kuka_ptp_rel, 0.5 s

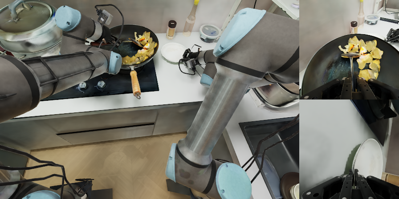R joints 60 -52 113 -179 -53 42, 697 -343 24, 62 34 -71, 63 32 70, 6. L joints 65 -68 105 -169 -103 203, 685 42 204, 49 -48 -73, -77 -64 -9, 10. Camera 34 4 742, 48 -12 -87, -14 -99 6

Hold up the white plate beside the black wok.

R: PTP_REL {A1 4.98, A2 4.27, A3 -28.38, A4 39.76, A5 2.50, A6 -27.51}
R: GRIP(0.0)
L: GRIP(0.0)
